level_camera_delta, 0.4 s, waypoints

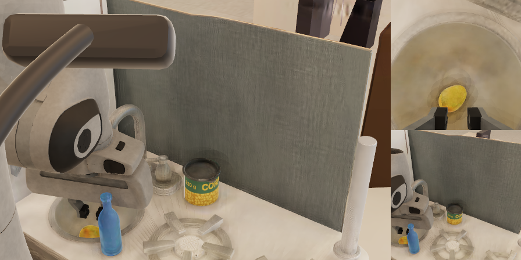R -168 577 674, -1 100 2, 98 1 -22, 19. Camera 590, 0 53 85, 100 0 0

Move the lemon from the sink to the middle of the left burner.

R496510501498507499501
